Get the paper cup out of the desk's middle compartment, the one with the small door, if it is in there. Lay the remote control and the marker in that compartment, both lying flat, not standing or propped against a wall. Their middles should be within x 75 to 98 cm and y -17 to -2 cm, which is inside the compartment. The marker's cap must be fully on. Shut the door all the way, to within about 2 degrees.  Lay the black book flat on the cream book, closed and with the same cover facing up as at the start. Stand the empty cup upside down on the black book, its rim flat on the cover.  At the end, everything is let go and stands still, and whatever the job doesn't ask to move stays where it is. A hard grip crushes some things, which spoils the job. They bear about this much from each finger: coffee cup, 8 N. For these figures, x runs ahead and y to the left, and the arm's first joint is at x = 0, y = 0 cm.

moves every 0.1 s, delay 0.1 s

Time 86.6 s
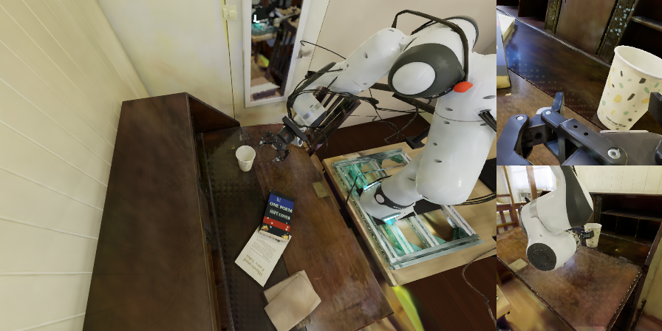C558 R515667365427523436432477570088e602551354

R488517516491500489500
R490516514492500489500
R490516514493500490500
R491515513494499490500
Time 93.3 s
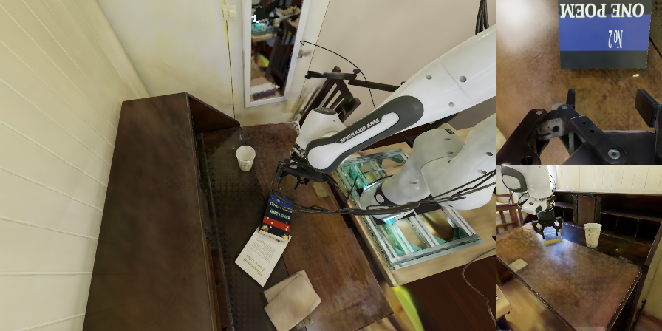C558 R542674331483595473406493534066e629529320

hold
R498507497
R496513496
R492526493
R489538490
R489535492
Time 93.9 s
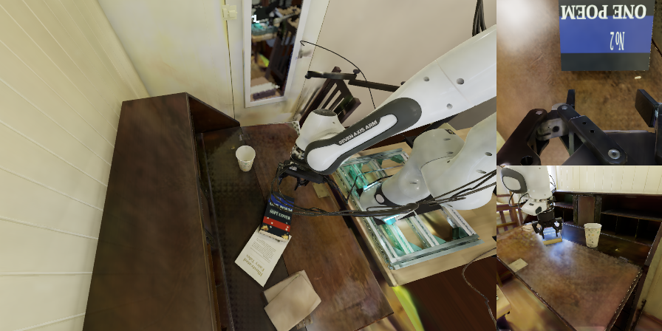C558 R542677329483595473406493534066e626530320

R488535493
R486532494
R487524496
R488517496
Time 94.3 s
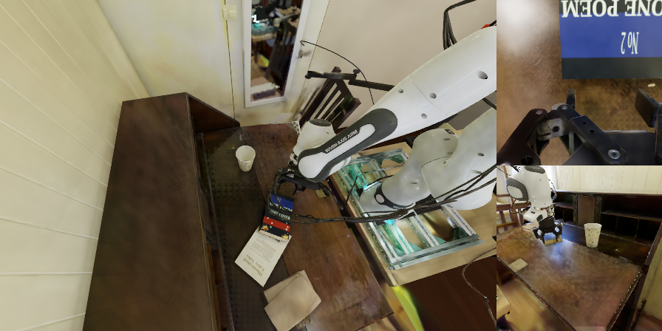C558 R542685327484595473406494534066e619532321

R488511494
R488507491499499501500
R488502488499500500500
R489499486
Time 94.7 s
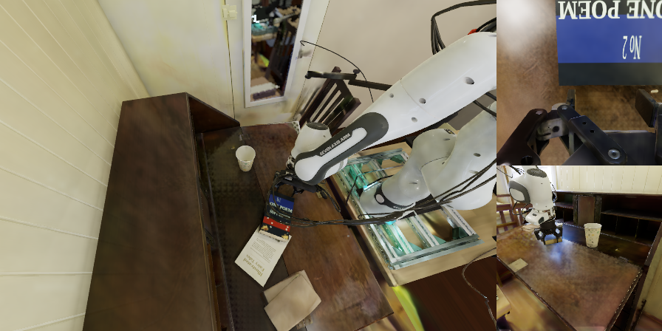C558 R541686325485595473406494533066e616533321

R490496485499502498500
R492494485499502498500
R492491484498502498500
R492488483498503498500
